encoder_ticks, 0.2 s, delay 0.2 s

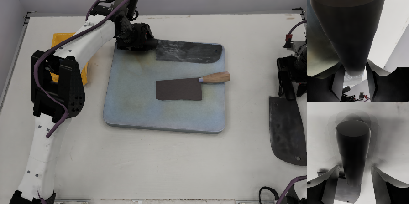R joints -17 133 100 -57 0 -12, 382 -429 15, -1 1 -100, -1 -100 -1, 57. L joints -20 149 133 -45 5 -97, 566 49 55, 41 -24 -88, 89 -12 44, 39. Camera 1 8 736, 43 3 -90, 1 -100 -3
1850,3556,3187,1395,2053,1915,57,1820,3740,3560,1539,2107,939,39

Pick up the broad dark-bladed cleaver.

1851,3557,3190,1393,2053,1914,53,1820,3738,3569,1526,2106,935,0
